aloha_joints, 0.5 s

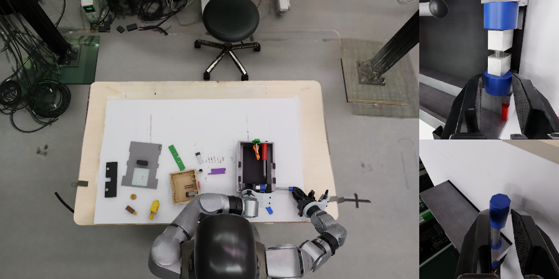R joints -7 -31 -45 50 83 71 1, 216 -290 26, 72 33 -61, -66 2 -76, 17. L joints -73 -19 -97 38 -60 63 24, 224 -122 29, 48 -15 -86, -87 3 -49, 25. Camera 65 38 1115, 31 -1 -95, -1 -100 1
[-1.268, -0.335, -1.699, 0.657, -1.046, 1.100, 0.414, 0.30, -0.118, -0.547, -0.788, 0.877, 1.450, 1.237, 0.020, 0.21]

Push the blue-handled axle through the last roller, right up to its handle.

[-1.268, -0.335, -1.699, 0.657, -1.046, 1.100, 0.414, 0.00, -0.084, -0.465, -0.833, 0.754, 1.516, 1.235, -0.104, 0.00]
